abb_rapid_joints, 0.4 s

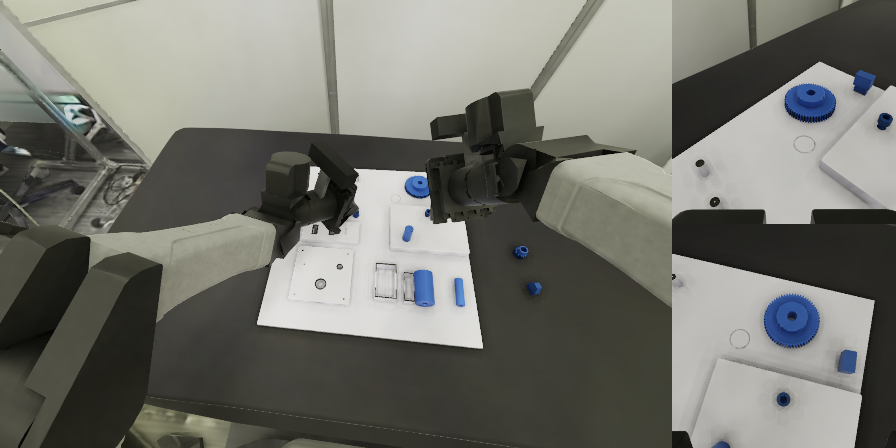R joints 13 120 97 -33 0 0, 491 -141 87, 56 12 -82, 22 -98 0, 39. L joints -16 130 81 20 30 15, 535 25 32, 60 -68 -42, -75 -66 -1, 1. Camera 191 13 515, 54 8 -84, 8 -100 -4
T_ROB_R: MoveAbsJ [12.6,119.6,97.0,-32.6,0.3,-0.3], vmax, fine, tool0;
T_ROB_R: g_MoveTo 38.7;
T_ROB_L: MoveAbsJ [-15.8,129.5,81.1,19.9,29.6,15.3], vmax, fine, tool0;
T_ROB_L: g_MoveTo 0.9;

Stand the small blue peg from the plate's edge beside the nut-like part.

T_ROB_R: MoveAbsJ [12.6,130.6,109.1,-33.7,0.0,-0.2], vmax, fine, tool0;
T_ROB_R: g_MoveTo 38.4;
T_ROB_L: g_MoveTo 0.0;
